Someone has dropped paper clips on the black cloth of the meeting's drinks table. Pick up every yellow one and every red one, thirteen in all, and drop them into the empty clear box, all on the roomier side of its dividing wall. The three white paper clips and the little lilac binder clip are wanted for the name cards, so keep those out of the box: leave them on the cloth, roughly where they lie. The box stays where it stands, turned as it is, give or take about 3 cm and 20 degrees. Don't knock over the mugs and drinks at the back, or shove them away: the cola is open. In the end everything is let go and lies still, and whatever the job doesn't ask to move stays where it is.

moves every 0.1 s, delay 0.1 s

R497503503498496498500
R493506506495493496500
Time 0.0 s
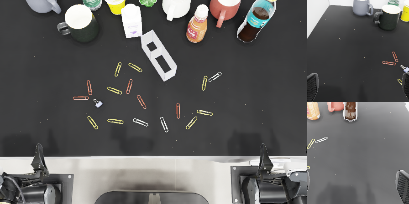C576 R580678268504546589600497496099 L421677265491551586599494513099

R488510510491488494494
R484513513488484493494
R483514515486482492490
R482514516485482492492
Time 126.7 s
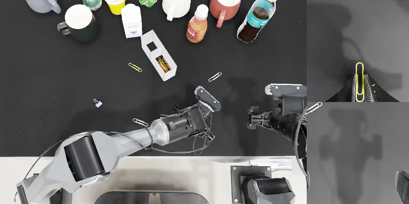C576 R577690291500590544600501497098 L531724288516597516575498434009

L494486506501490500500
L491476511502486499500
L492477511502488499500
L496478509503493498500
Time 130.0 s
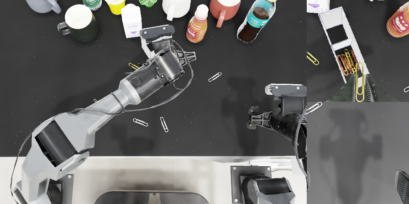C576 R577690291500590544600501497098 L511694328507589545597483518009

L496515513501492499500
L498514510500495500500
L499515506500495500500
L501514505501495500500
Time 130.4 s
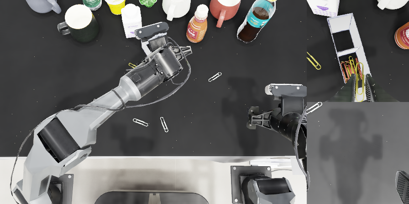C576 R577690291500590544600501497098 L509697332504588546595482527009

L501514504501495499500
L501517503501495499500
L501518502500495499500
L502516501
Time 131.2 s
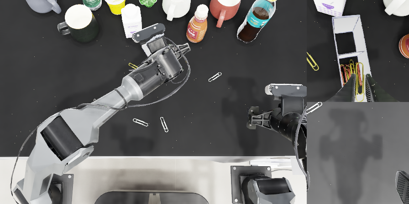C576 R577690291500590544600501497098 L509700334502587548591479536009

L502509500
L502508499
L501505499
L500503499
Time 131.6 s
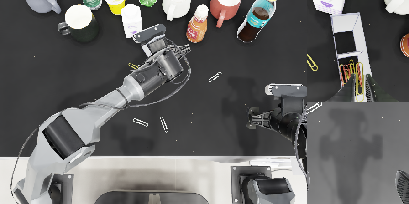C576 R577690291500590544600501497098 L509702334501588548591479535009

hold
hold
hold
hold
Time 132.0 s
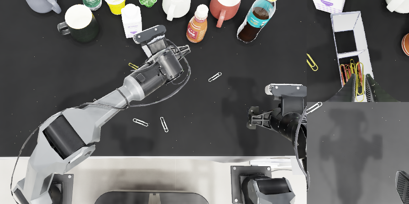C576 R577690291500590544600501497098 L509702334501588548591480535009

L501499499500501500511
L501499500501501500511
L500499500501500500507
L500499499
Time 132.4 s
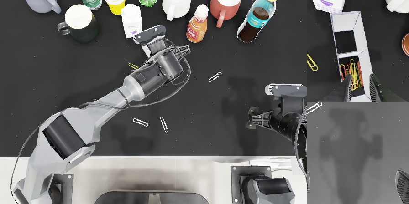C576 R577690291500590544600501497098 L509703334501588548592480535019

L501498499
L501498499
L495495500500506501500
L489492500501512503500
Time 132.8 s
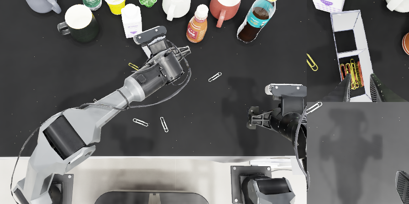C576 R577690291500590544600501497098 L509703333501588548592480534020

L479491500502519504510
L472491500502521504510
L469495500502523504515
L469498499502523504511
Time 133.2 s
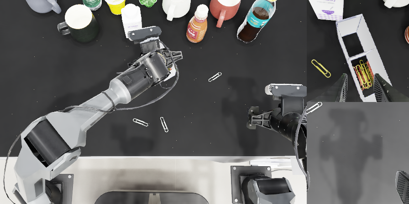C576 R577690291500590544600501497098 L502701332506587549598485515032

L470502499502523504515
L470505499502523503511
L473510500502524503515
L476514501502524503511
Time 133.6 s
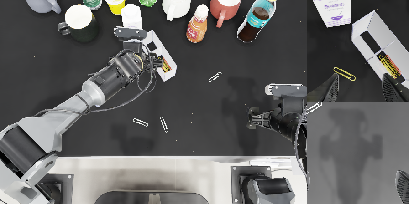C576 R577690291500590544600501497098 L491703331514587547599490488053

L485520503502523503505
L492521505502521503500
L497516505502516502500
L502516505501513501500
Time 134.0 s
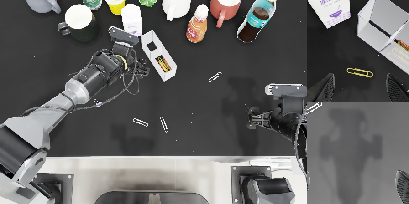C576 R577690291500590544600501497098 L485708332522587544593495463060

L504517504500510501500
L504517504500508501500
L503515504500507501500
L501512503499505501500
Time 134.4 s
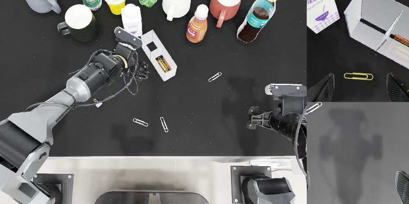C576 R577690291500590544600501497098 L486712333526587542587497452060

L500511502499503500500
L500511502
L499511502499501500500
L499512502
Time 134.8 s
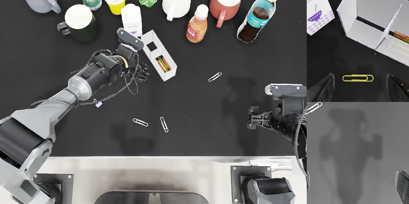C576 R577690291500590544600501497098 L487715333527587541585498447060

L498510501
L498507501
L498505501
L498504502
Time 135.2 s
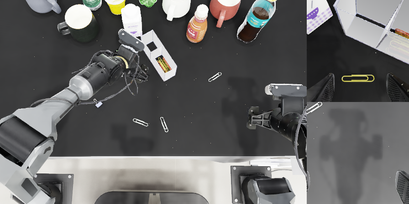C576 R577690291500590544600501497098 L487717333527587540584498446060

L498504502
L499504501
hold
hold
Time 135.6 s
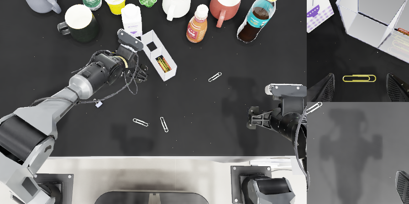C576 R577690291500590544600501497098 L486718333527588540585497447060

hold
hold
L500508501
L500516503
L500519502
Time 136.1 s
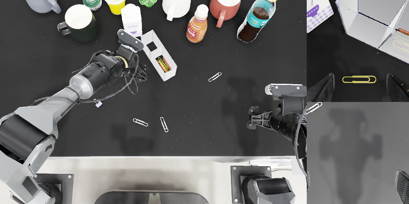C576 R577690291500590544600501497098 L486719334527588540585497447060

L501518502
L501515501
L501514501
L500510500501500499493
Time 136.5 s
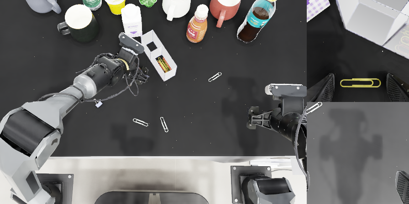C576 R577690291500590544600501497098 L486725334527588540585497447060

L500508499500500500493
L498508497
L497508497
L497508497
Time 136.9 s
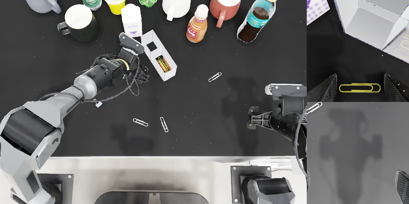C576 R577690291500590544600501497098 L487725335529586542585497447054

L497508496
L497508496498500502490
L497508497498500502490
L497501496498501502495
L497494495498503503500
L498482494498506504500
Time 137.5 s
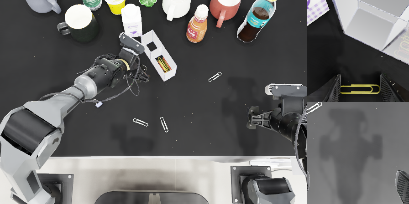C576 R577690291500590544600501497098 L488725335529586542585497447045

L499469493499508504500
L500471495499507503500
L503473501502504499500
L506475506504501497500
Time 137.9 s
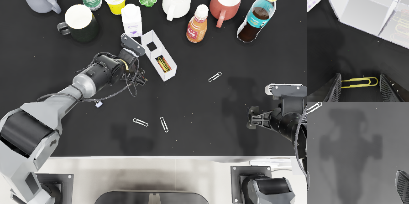C576 R577690291500590544600501497098 L485724331525591534581499441044

L507476508505500496500
L507476508505499496500
L507476508505499496500
L505480507505499496500
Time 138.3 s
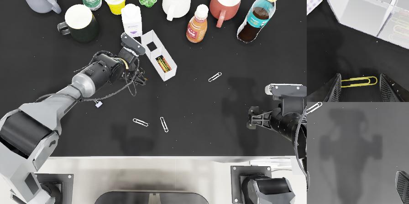C576 R577690291500590544600501497098 L485722332526590534580500440044

L503488504503500498500
L502495502
L501498501
hold
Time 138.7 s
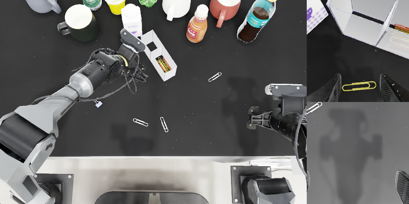C576 R577690291500590544600501497098 L486718333528589537580500441044

hold
hold
L498500498496497501517
L496501495492495504517
L495502495491495504508
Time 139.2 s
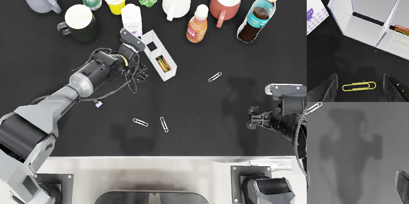C576 R577690291500590544600501497098 L486717333527589537581499442057

L493505493489495506500
L492509491487495507500
L492510491489496507500
L494510493493498506500
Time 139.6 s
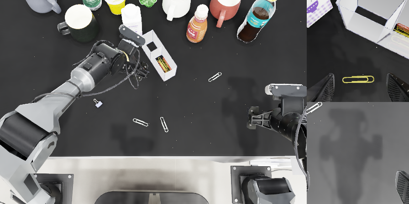C576 R577690291500590544600501497098 L485715332522593529585496448061

L496509496496499504500
L498508497497500503500
L499508497498501502500
L498508497498501502500
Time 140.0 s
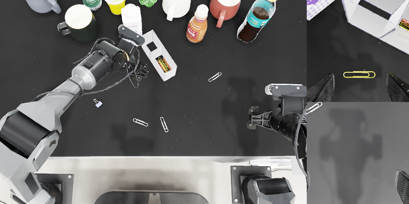C576 R577690291500590544600501497098 L484716331520594526586496450061

L499507497
L499505498
L499503498
hold
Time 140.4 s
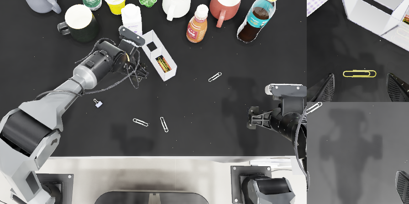C576 R577690291500590544600501497098 L484717331518595525586496450061

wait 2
L500509499
L500517499
L500520500
L501519502
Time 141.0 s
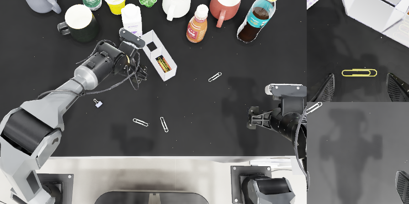C576 R577690291500590544600501497098 L484720330518595524586497449061

L501516503
L501515503
L501511503501500500493
L500509502501500500493
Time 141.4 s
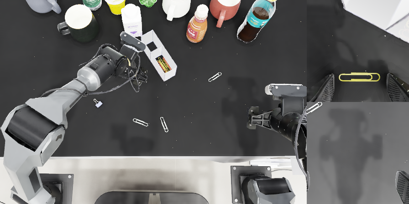C576 R577690291500590544600501497098 L484725330518595524586496449059

L499509500
L497509500
L497509499
L497509499
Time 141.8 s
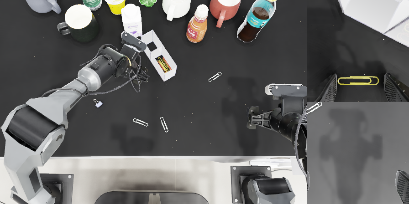C576 R577690291500590544600501497098 L485725331519595526586497449054

L497509499499500501490
L497509498498500501490
L495503497499501501495
L493496496499502502500
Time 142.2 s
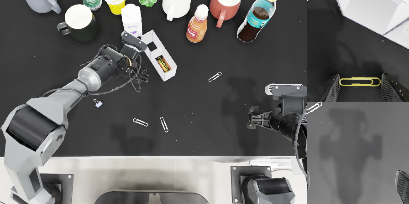C576 R577690291500590544600501497098 L485725331519595526586497449048

L495484494500506502500
L496472493501509502500
L497473495501507501506
L499477501502503499500
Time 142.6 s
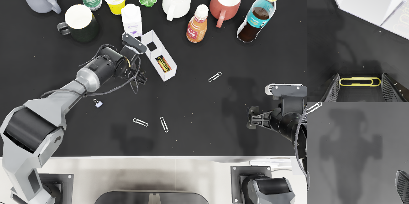C576 R577690291500590544600501497098 L483723329518596523582499443048

L501483504502500498500
L502484505503499497500
L503484505503499497500
L503484505503499497500
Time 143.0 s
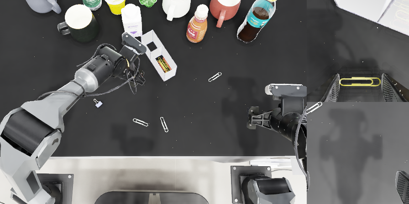C576 R577690291500590544600501497098 L483722328517596523581499441048

L502487505502499497500
L501492503
L501497501
hold
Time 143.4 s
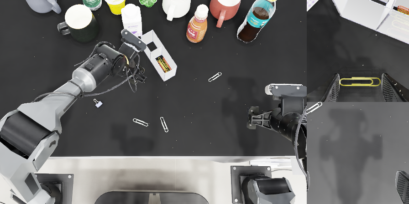C576 R577690291500590544600501497098 L484718329519595525581499442048

hold
hold
L503493500501503500500
L505485500502506501500
L509475500503508501500
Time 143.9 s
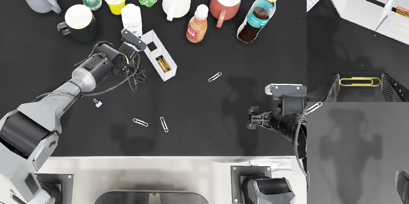C576 R577690291500590544600501497098 L484717330520595525581499441048

L513469499503509500500
L518467497503510500500
L520468496503511501500
L524471496503511501500
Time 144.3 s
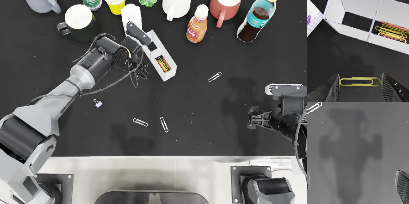C576 R577690291500590544600501497098 L488707331522594527575501434048

L527473496503511501500
L531482498503511501500
L531493500502510502500
L524504500501508503500
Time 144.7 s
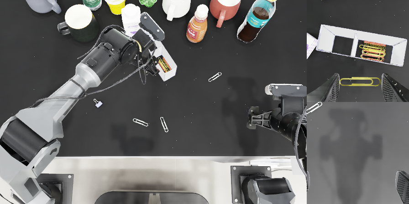C576 R577690291500590544600501497098 L497696331527592528567503426048

L519512501500507503500
L516514503501506503500
L515514503501505503500
L513513502501505502500
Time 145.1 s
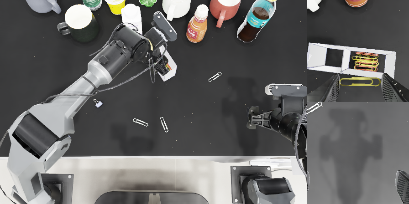C576 R577690291500590544600501497098 L503697332528592527562505422048

L511511502501504502500
L509511502501504502500
L509511503502504502500
L509512502502505502500
